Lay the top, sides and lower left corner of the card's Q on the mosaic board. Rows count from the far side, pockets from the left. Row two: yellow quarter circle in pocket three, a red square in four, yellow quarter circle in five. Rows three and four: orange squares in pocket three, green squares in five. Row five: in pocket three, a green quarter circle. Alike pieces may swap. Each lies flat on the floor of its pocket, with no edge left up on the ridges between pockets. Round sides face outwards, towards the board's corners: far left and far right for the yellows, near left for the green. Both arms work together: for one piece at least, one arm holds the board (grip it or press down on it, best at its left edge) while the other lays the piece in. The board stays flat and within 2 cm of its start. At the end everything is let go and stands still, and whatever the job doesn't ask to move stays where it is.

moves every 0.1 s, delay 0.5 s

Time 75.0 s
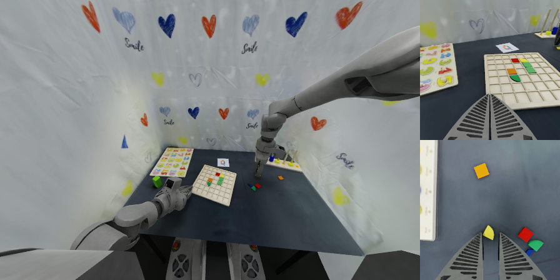C533 R575642373500600499476499403031e599507313 L475640351534558574591500459000e411585210 E500533

R500499502
R500499502
hold
hold
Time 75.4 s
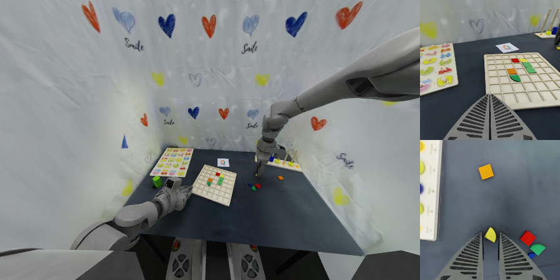C533 R575642374500600499477499403031e600508313 L475640351534558574591500459000e411585210 E500533

R500504501
R500509501500501500500
R500510500
R498508499
R497504500
R497502500
R497502499500500501486
R496502499500500501486
R497502500500500501495
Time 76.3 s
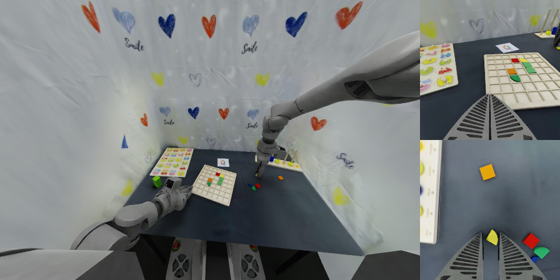C533 R576644374500600499477499403031e600509313 L475640351534558574591500459000e411585210 E500533

R498501500
R499501499
R499501499
R499492499500500500507
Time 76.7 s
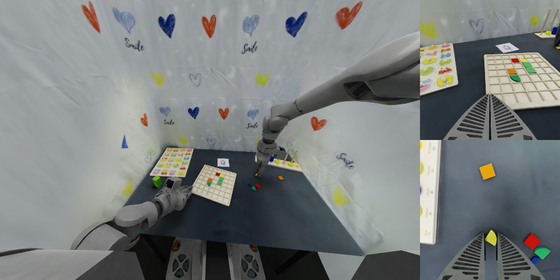C533 R576644374500600499477499403021e600509313 L475640351534558574591500459000e411585210 E500533

R499483499
R499479501500503500500
R498481501500505500500
R493488501500510500500
R489493501500515499500
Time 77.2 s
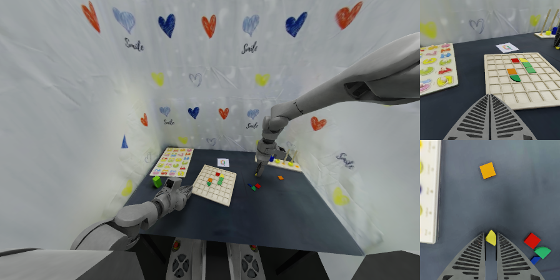C533 R575644374499600499477499403021e600508313 L475640351534558574591500459000e411585210 E500533

R486497502500520498500
R483501499499524499500
R480502498499528499500
R478503498499532498500
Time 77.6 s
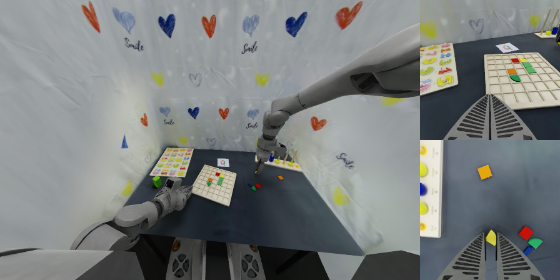C533 R573637374498600499470499405021e599506313 L475640351534558574591500459000e411585210 E500533

R476503497499536498500e479512511
R474504497499538498500e480507509
R468501500499543498500
R465501501499544499500
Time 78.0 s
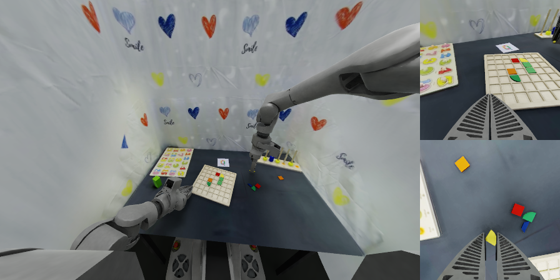C533 R563636375497600501439499421021e594509316 L475640351534558574591500459000e411585210 E500533

R473500501499536499500e487498504
R470500501499542498500e488495503
R465499503500547498500
R463499503500549498500
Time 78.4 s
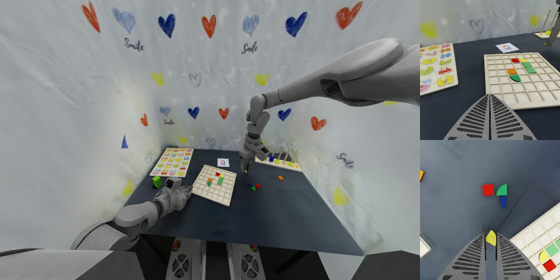C533 R551636373498600501410498457021e588512319 L475640351534558574591500459000e411585210 E500533

R465499502500549497500
R467499503500543498500
R468499503501539499500
R471501501500536499500
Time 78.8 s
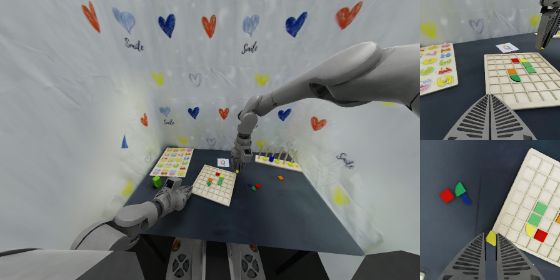C533 R536637373497600500400497509021e583512321 L475640351534558574591500459000e411585210 E500533

R473502499499534498500
R477503500500529498500
R479504500500526499500
R483508501500521499500
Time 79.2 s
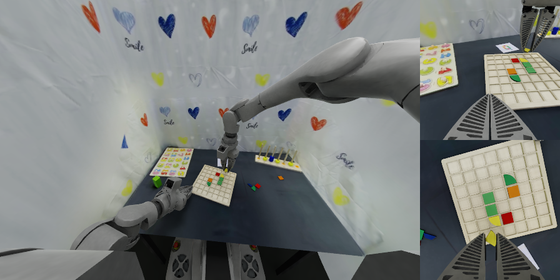C533 R520636375498600501428498569021e576511322 L475640351534558574591500459000e411585210 E500533

R486512501500517499500
R489511499500511500500
R493509499500507500500
R497505500500503500500
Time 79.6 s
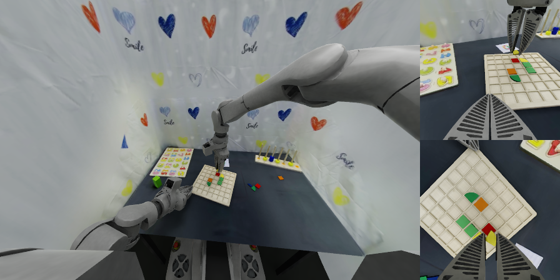C533 R509636376500600501465499594021e566515324 L475640351534558574591500459000e411585210 E500533

R499502500
hold
hold
R497500500
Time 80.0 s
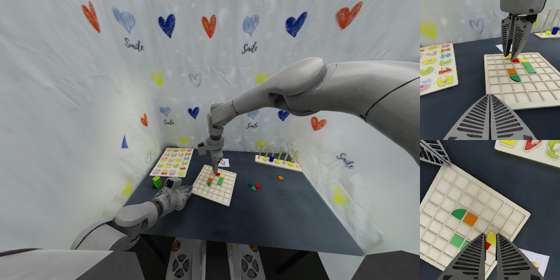C533 R505640376500600501482500598021e561519324 L475640351534558574591500459000e411585210 E500533

R495501500501498500500
R496501500
R498501500
hold
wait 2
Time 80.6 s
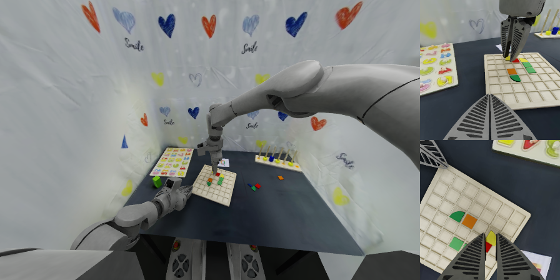C533 R504640376501600501482499598021e560520324 L475640351534558574591500459000e411585210 E500533

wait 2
R499501501500498500500
R499502501
R501503500
R502503500
R502503499
R502502499
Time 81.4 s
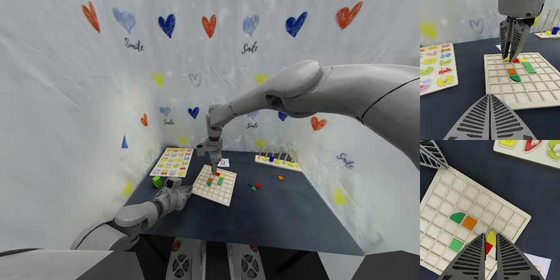C533 R503640376500600502481498598021e559520324 L475640351534558574591500459000e411585210 E500533

R502501500499499500514
R502501500499499500505
R503502500
R502501500
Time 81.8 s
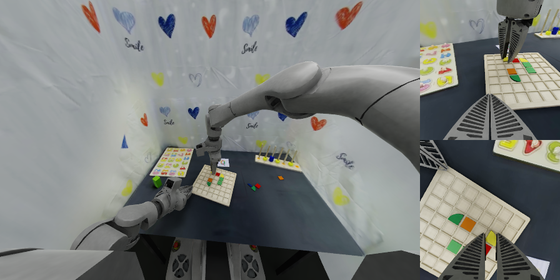C533 R502641376500600501480499598021e559521324 L475640351534558574591500459000e411585210 E500533

hold
hold
hold
R502501498
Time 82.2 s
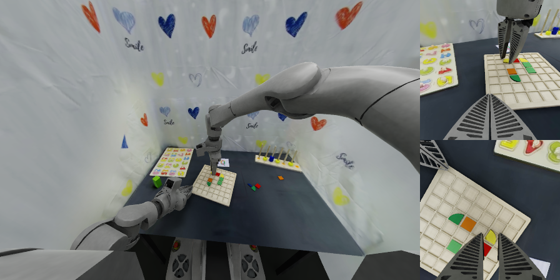C533 R503641376500600501480499598026e559521324 L475640351534558574591500459000e411585210 E500533

R502501496
R502500496
R503499495
R503493496
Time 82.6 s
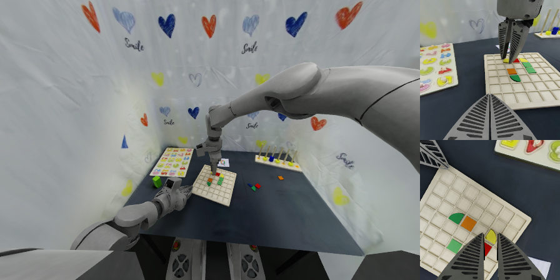C533 R503641376500600501479499598026e559521324 L475640351534558574591500459000e411585210 E500533

R502488497
R504486500500501500506
R506486501501502500506
R516490500
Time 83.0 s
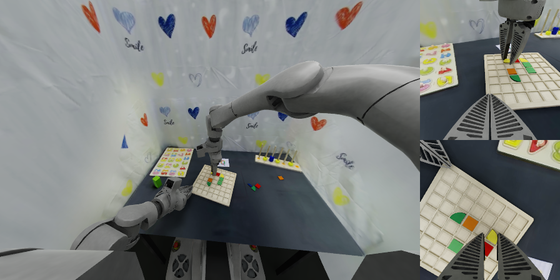C533 R503642375500600501478499598025e561520324 L475640351534558574591500458000e411585210 E500533

R524493501
R536496501
R542496501500502501500
R551496502
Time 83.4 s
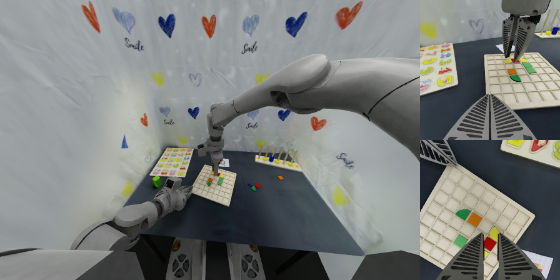C533 R506638373501600500479500598030e564517324 L475640351534558574591500458000e411585210 E500533

R556496502501502500500
R561495501
R563495501501502501500
R565495501501503502500
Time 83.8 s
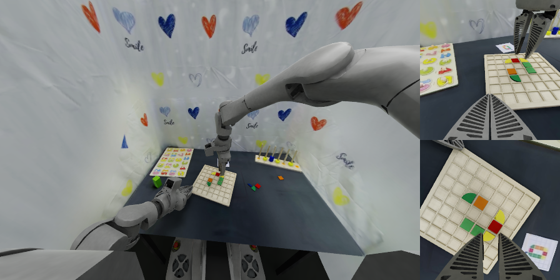C533 R519638372501600500481500598030e574512322 L475640351534558574591500458000e411585210 E500533

R566495501501503501500
R565494501501503501500
R563494500
R560495500501502501500
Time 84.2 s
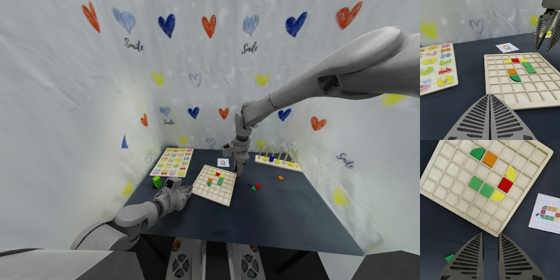C533 R545638371502600500482501598030e591507317 L475640351534558574591500458000e411585210 E500533

R556495501501502501500
R550497501501502501500
R545499502
R537504502501502501500e518516484
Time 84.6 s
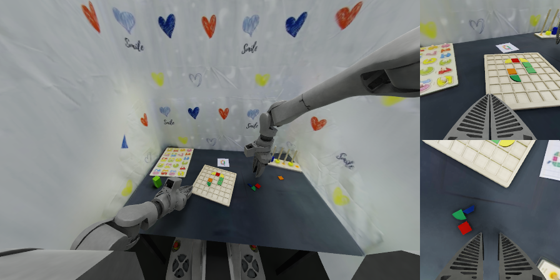C533 R573638370502600500485500599030e606505308 L475640351534558574591500458000e411585210 E500533

R530508502e516520487
R520512497
R512510498
R504504501
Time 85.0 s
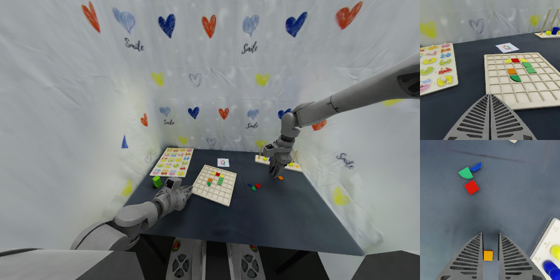C533 R595638369501600500487500599030e615507300 L475640351534558574591500458000e411585210 E500533

hold
hold
hold
R499504501
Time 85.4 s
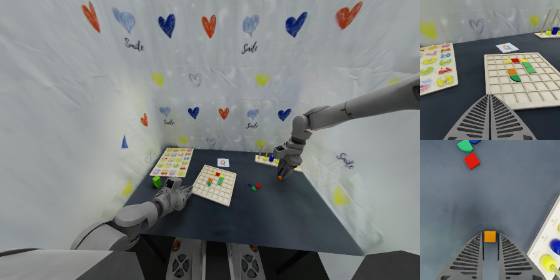C533 R605641369501600501489499599030e620511297 L475640351534558574591500458000e411585210 E500533

R498508501
R499508501
R499506501
R499503501e502507499
R498501501e502506498
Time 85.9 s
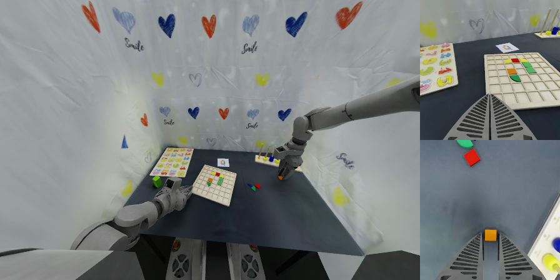C533 R605642369501600501489499599030e620512297 L475640351534558574591500458000e411585210 E500533

R501502497
hold
hold
hold
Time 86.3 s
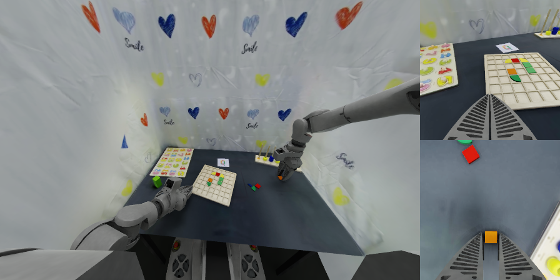C533 R605644370501600501488499599030e620514297 L475640351534558574591500458000e411585210 E500533

R501500499500501500487
R500500500500500500487
R500500501500500500494
hold
hold
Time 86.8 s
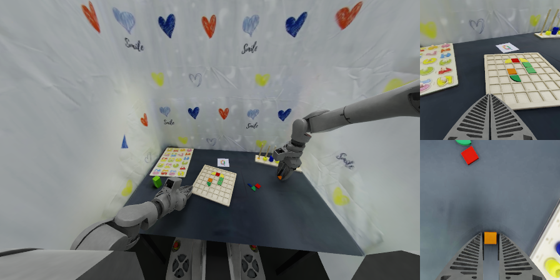C533 R605644369501600501488499599030e620515296 L475640351534558574591500458000e411585210 E500533

hold
R500491500500500500506
R500483500
R497480502
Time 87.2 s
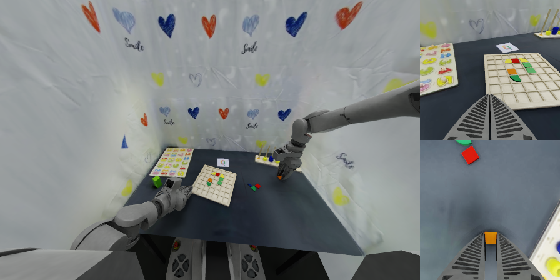C533 R605644369501600501489499599022e621514296 L475640351534558574591500458000e411585210 E500533

R495482502
R486489501500503500500
R479494501500504500500
R468496503500504500500
R461497503501505500500
R454500501500506500500
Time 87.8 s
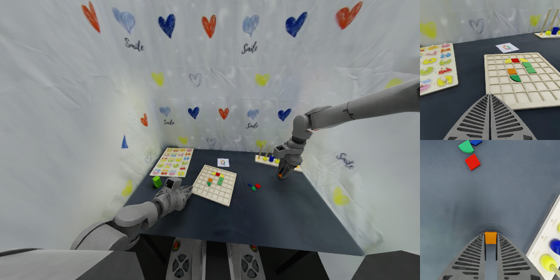C533 R603638369501600501488499599022e620512296 L475640351534558574591500458000e411585210 E500533

R450501499499506500500
R445502499500507500500
R442503498500508499500
R440503497499508499500
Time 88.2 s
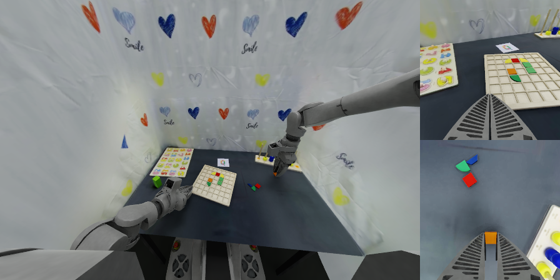C533 R591636370501600501495499600022e617510299 L475640351534558574591500458000e411585210 E500533

R438504497499507499500
R438504498499507499500
R438504497499508499500
R440504497499508499500
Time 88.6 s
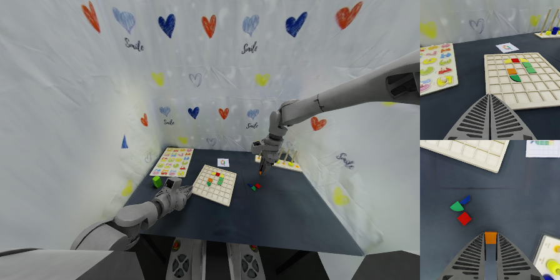C533 R568636371500600502506498600022e608510307 L475640351534558574591500458000e411585210 E500533

R441505497499507499500
R445505498499507499500
R448504497499507499500
R454504497499506499500
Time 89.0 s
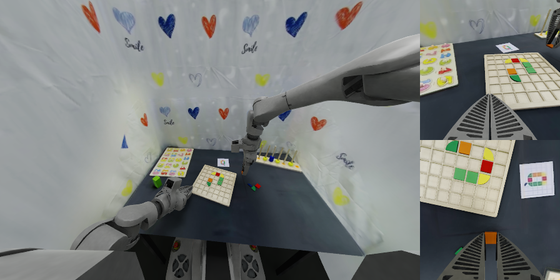C533 R542635371499600502517498598022e593513317 L475640351534558574591500458000e411585210 E500533

R458505497499505499500
R465509497499504499500
R470512497500503500500e467506499
R480511496e478501498
